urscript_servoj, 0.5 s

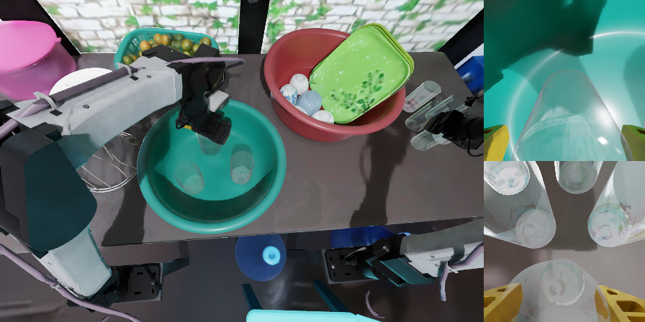R joints -44 105 71 -22 -3 -5, 339 -619 84, 44 -34 -83, -61 -79 -1, 51. L joints -31 118 98 -62 1 0, 367 86 88, 12 -8 -99, -51 -86 1, 78. Camera 65 29 570, 39 -7 -92, -7 -100 4
servoj([-0.7603, 1.8377, 1.2318, -0.3808, -0.0493, -0.0824]) # right
rq_move(116) # right
servoj([-0.5417, 2.0657, 1.7169, -1.0858, 0.0140, -0.0081]) # left
rq_move(42) # left

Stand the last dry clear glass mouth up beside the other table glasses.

servoj([-0.7576, 1.8405, 1.2221, -0.3944, -0.0437, -0.0826]) # right
rq_move(54) # right
servoj([-0.5412, 2.0668, 1.7170, -1.0844, 0.0165, 0.0009]) # left
rq_move(127) # left
